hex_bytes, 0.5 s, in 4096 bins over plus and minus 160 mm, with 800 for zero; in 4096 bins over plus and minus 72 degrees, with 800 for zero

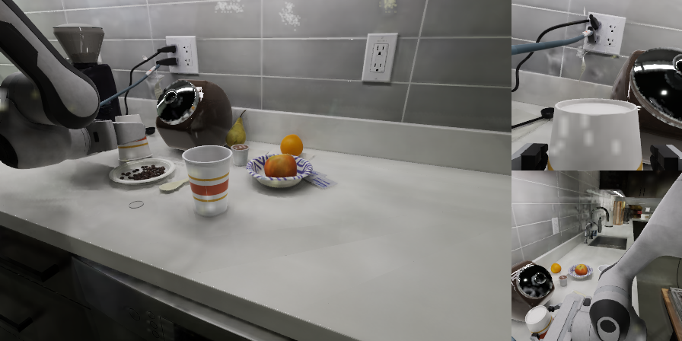R -339 209 738, 38 13 92, 92 -16 -36, 77. Camera 296, 0 41 91, 100 0 0

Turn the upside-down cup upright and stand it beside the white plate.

7FE806804800800800000
